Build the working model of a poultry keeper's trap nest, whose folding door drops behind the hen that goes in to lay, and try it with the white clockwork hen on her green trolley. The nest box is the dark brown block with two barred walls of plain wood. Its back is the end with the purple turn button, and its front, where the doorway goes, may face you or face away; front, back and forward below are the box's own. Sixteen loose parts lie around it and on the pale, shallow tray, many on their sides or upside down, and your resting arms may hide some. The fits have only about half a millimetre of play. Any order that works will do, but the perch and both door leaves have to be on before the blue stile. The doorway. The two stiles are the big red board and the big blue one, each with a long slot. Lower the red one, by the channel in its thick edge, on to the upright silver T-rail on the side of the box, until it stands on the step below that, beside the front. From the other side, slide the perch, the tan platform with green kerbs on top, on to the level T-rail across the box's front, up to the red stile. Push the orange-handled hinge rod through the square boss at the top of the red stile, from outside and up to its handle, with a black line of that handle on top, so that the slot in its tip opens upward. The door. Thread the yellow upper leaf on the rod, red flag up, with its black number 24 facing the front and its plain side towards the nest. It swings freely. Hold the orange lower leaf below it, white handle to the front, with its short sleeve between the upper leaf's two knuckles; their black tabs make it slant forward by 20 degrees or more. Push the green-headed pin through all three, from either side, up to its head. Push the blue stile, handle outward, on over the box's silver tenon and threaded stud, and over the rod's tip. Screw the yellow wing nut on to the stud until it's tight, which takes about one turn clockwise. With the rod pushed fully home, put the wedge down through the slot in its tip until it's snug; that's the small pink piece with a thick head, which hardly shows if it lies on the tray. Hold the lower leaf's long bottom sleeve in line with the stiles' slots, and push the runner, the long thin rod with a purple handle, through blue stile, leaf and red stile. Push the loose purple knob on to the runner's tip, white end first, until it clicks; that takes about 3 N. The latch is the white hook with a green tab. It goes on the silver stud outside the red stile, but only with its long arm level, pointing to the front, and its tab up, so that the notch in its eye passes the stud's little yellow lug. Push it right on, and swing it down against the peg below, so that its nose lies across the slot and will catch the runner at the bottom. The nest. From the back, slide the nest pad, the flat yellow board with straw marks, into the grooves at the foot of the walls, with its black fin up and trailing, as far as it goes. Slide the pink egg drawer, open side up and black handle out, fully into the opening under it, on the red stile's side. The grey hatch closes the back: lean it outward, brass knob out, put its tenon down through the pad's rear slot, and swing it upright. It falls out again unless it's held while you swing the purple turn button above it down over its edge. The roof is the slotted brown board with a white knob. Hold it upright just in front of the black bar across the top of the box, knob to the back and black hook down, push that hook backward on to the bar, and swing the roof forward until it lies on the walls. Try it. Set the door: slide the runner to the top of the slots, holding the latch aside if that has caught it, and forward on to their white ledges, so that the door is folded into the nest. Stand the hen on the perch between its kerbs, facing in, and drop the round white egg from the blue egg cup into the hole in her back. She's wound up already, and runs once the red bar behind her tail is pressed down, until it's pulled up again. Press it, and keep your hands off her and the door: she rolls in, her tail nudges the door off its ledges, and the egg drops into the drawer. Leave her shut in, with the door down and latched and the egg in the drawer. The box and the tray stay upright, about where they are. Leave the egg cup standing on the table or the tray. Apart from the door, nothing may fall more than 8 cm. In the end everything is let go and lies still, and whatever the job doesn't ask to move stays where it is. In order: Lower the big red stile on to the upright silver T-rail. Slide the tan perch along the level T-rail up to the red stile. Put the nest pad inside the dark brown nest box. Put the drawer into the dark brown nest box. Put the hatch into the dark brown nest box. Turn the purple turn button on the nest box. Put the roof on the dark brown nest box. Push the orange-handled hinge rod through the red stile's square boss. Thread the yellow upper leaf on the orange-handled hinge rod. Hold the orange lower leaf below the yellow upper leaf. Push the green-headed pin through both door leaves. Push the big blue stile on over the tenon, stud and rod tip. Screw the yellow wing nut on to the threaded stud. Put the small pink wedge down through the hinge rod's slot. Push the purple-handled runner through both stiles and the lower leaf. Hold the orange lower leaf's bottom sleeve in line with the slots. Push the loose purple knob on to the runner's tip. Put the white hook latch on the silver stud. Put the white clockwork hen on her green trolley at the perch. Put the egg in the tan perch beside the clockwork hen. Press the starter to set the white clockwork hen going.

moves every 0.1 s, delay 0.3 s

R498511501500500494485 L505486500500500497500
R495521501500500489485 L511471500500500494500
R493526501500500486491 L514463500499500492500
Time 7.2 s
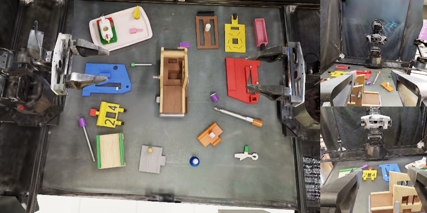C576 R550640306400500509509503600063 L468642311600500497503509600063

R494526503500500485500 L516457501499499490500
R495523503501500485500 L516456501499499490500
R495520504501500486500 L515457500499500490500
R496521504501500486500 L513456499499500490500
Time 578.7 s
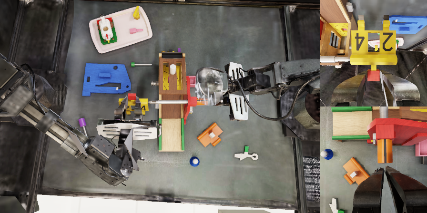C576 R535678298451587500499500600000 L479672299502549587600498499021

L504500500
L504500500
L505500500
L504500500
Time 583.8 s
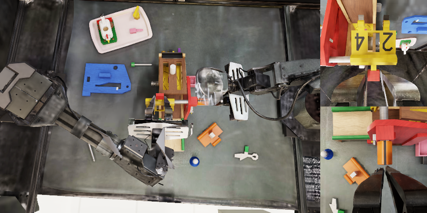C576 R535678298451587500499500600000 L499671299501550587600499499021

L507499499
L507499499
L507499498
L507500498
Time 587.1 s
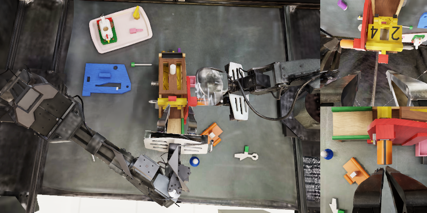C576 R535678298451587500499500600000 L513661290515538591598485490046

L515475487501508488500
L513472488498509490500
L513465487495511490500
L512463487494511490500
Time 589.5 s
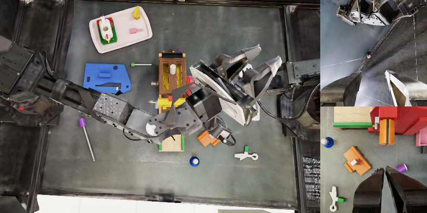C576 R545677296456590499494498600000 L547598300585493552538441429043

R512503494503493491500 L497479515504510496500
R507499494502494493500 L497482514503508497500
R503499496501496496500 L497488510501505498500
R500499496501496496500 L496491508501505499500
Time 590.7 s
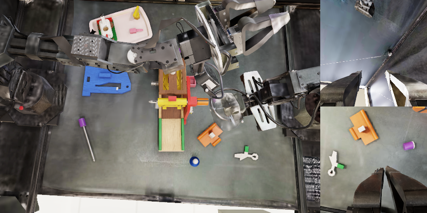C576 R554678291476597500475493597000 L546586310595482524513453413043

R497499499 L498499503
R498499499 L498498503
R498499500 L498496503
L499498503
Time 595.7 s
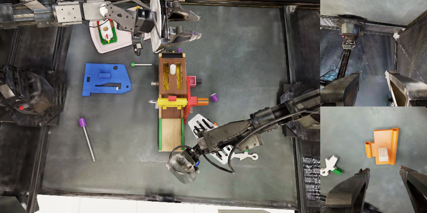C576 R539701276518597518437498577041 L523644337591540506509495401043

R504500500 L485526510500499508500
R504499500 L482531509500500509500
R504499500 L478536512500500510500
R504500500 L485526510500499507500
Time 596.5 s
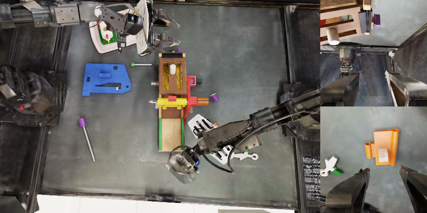C576 R539701276518597518437498577041 L511662342582557507507502400043

R505499500 L481525506498499508500
R504499500 L477529505498500509500
R505499500 L471535507499500511500
R504500500 L480525506499499507500
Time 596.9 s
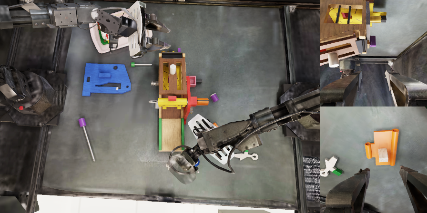C576 R539701276518597518437498577041 L504671344576565507506504400043

R505499500 L479524504499499507500
R505499500 L475528503498500509500
R504499500 L469533505498500511500
R504499500 L478524504498500508500
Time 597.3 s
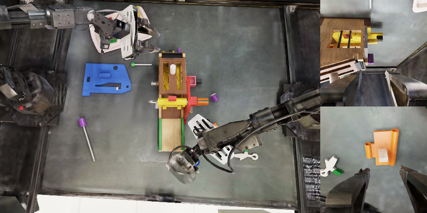C576 R539701276518597518437498577041 L497679345569572507505505400043

R504499500 L476524501498500508500
R504499500 L472527500498500509500
R504499500 L466532501498500511500
R504499500 L476523501498500508500
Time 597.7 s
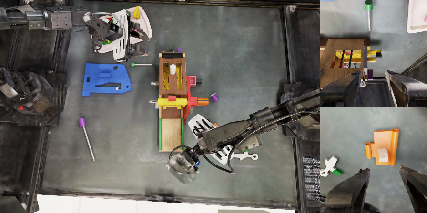C576 R539701276518597518437498577041 L488687346562578505503505400043

R502498500 L476522500497500508500
R501498500 L476522498497500508500
R501498500 L474523498497500509500
R500497500 L478521497497500508500
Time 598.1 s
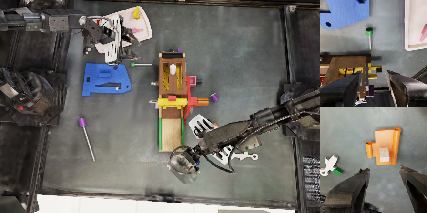C576 R540702276519596518436498577041 L480694346555584504501504400043

R500497500 L483516498497499505500
R500497500 L487516497497499504500
R500497500 L490516498498499504500
R500497500 L492516498497499504500
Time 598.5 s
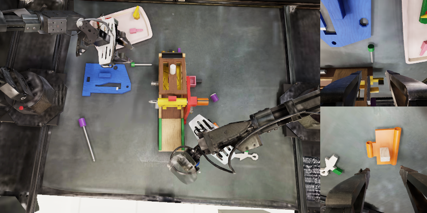C576 R541702276519596518436498577041 L473700345548588502499503400043

R500497500 L492517498497498504500
R500497500 L492517498497498504500
R500497500 L492516498497499504500
L492517497497499504500
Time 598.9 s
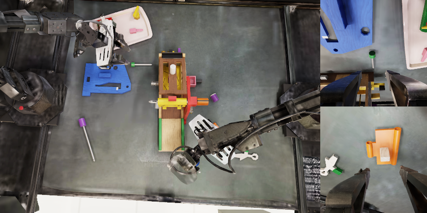C576 R541702276519596518436498577041 L471702345546589502499502400043

L493514497497498503500
L494512497497498503500
L495510498497498502500
L496509499498499502500
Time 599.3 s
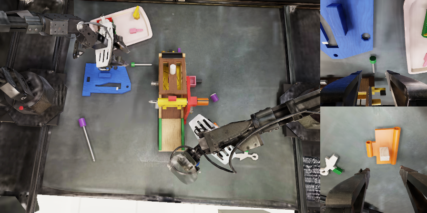C576 R540701276519597518436498577041 L470705345545589501499502400043

L496509498498499502500
L495509499497498503500
L496509498497498503500
L496508498497498502500
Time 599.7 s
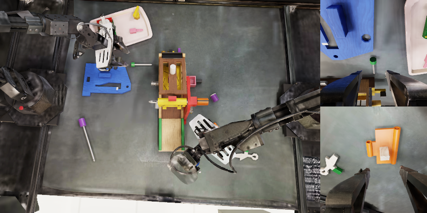C576 R541701276519597518436498577041 L470705345545589501498502400043

L497508498497498502500
L497508499498498502500
L496508498498499502500
L496509498497499502500
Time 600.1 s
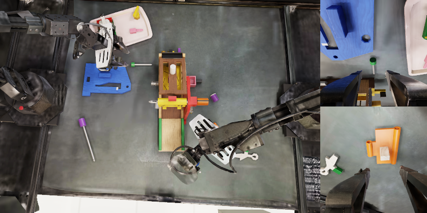C576 R541701276519597518436498577041 L470705345545590501499502400043

L496509498497498502500
L496508498497498502500
L496508498498498502500
L496508498497498503500
L496508498497498502500
L496508498497498502500
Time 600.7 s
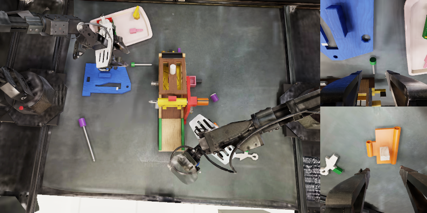C576 R541701276519597518436498577041 L470705345545589501498502400043

L497508498498498502500
L497507499498499502500
L497507498497499502500
L496508498497498502500
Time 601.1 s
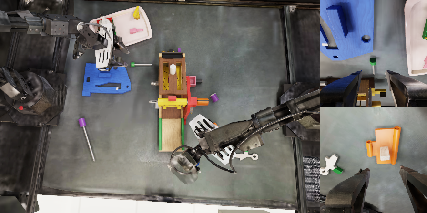C576 R541701276519597518436498577041 L470705345545590501499502400043

L497508498497498502500
L497508498498498502500
L497508498497498502500
L497507498497498502500
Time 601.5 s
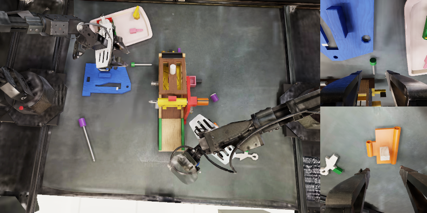C576 R541701276519597518436498577041 L470705345545590501499502400043

L496507498498498502500
L497508498498499502500
L497508498497499502500
L497508498497499502500
L497507498497499502500
L497507498497498502500
L497507499498498502500
L497507499498498502500
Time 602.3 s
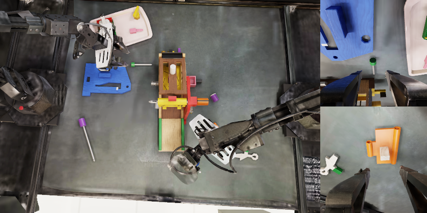C576 R541701276519597518436498577041 L470705345544590501498502400043

R501506501 L500511499498498502500
R502510502 L502514499497498501500
R502514503 L504518499497498501500
R502516505501500499500 L505518499497497501500
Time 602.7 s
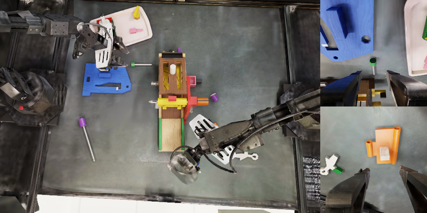C576 R541701276519597518436498577041 L469706345544590501498502400043

R503516505 L504516499498497501500
R503516504 L504515498
R503515504 L504514497
R503515504 L503514497498499502500
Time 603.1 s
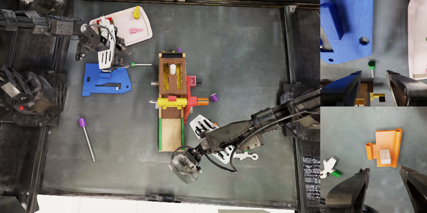C576 R541705277518597518436498576041 L471710346545590502500501400043

R503515504 L504514497498499502500
R503514504 L505513497
R502512504 L503510498
R502511505 L503509498
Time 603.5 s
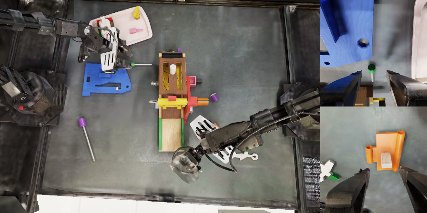C576 R542708277518597518435497576041 L472713345544590501500501400043

R502510504 L503508499
R503511504 L503509498
R503511504 L503509498
R502509504 L503508498
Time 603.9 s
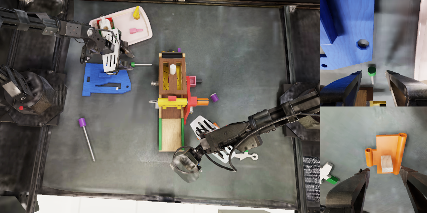C576 R542709277518597518435498576041 L473715345544590501500501400043

R502508504 L502506498
R501506504 L501505498
R501506503 L500505498
R501506504 L500505498
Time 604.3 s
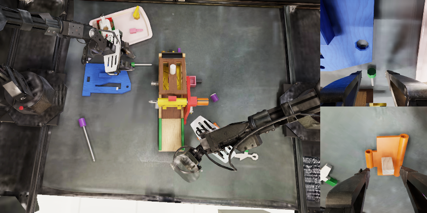C576 R542711277518597518435498576041 L474716345544590501500501400043

R501506504 L501505498
R501506504 L500505498
R501506504 L500504499
R501506503 L500503499
R501506503 L500503498
R501506503 L500503499
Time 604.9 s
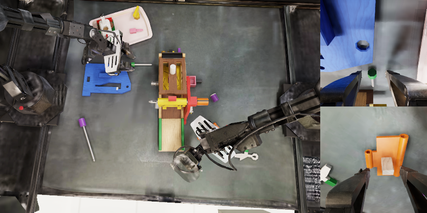C576 R542711278518597518435498576041 L474716345544590501501501400043

R501504502 L500503499
R501504502 L500503499
R501504502 L500503499
R501504502 L500503499
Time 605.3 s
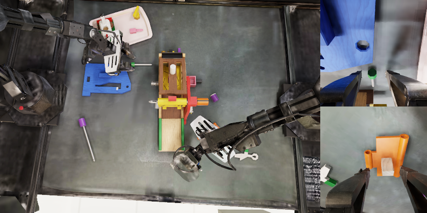C576 R543712278519596519435498576041 L474716345544590501501501400043

R501504502 L500503499
R501503502 L501503499
R501502502 L500503499
R501502502 L501503499
L500503499
L500503499
R500502501 L501503499
L500503499
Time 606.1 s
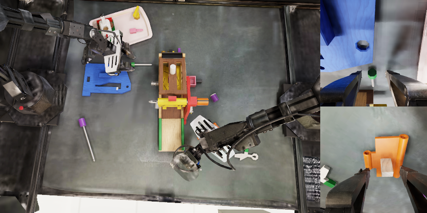C576 R543712278519596519436498576041 L474716345544590501501501400043

L500503499
L500503499
L500503499
R500500501500500500460 L501503499499499500460
R500500500500500500460 L500503499499500500460
R500500500500500500474 L500502500499500500472
R500500500500500500487 L499502499499499501486
R500500500500500500487 L499502499499499501486
R500500499500500500487 L499502500499499501486
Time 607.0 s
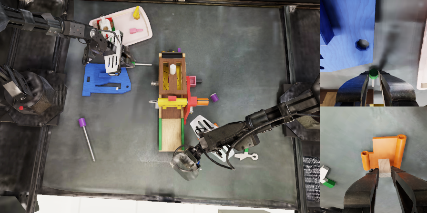C576 R543712278519596519436498577014 L474716345544590501500501400015

R500489499 L500489500
R500478498500498500490 L500477499499500500490
R498470493500494501490 L501461496501501496490
R493465488500489503490 L503452492501501494490
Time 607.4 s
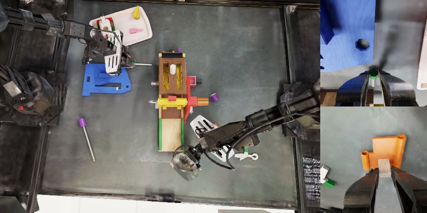C576 R543712279520596519436498577014 L474716345543590500501500400015

R491468484501486503490 L502452489501501493490
R492471482501485503490 L500456487501502493490
R493474482501485503490 L499458487501501493490
R493480487501490503490 L498474491500500495490
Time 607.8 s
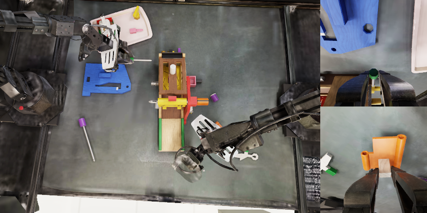C576 R543704277519596522430498571014 L475701343548588501501501400015

R494479486501489503490 L499475488500501495490
R493476483501486503490 L498471485500501493490
R494474481501484503490 L497468482500502493490
R494470477502482503490 L504470478499503489490
